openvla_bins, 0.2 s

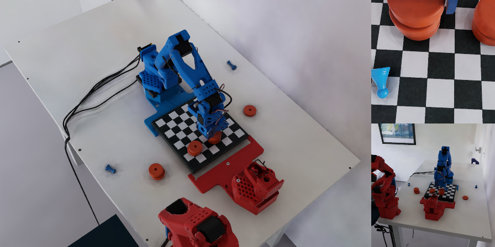R 70 22 1042, 0 56 83, -81 49 -33, 43. Camera 931, 1 -57 -82

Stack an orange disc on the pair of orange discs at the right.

127 123 121 130 127 129 131
